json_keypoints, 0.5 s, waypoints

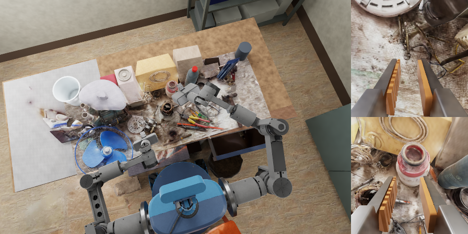R 590 -135 212, 58 20 -79, 33 -94 0, 20. L 400 128 57, 32 4 -95, 15 -99 1, 15. Camera 175 3 1348, 23 -7 -97, -28 -96 0
{"right": {"points": [520.3, -159.2, 306.4, 583.5, -115.7, 212.0, 596.7, -154.0, 211.9]}, "left": {"points": [361.8, 122.9, 171.1, 402.6, 110.4, 57.6, 397.3, 145.1, 57.3]}}

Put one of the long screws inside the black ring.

{"right": {"points": [520.3, -159.2, 306.4, 583.6, -116.2, 212.0, 596.6, -153.6, 211.9]}, "left": {"points": [387.9, 126.5, 137.7, 416.4, 116.2, 20.4, 408.2, 149.4, 20.4]}}
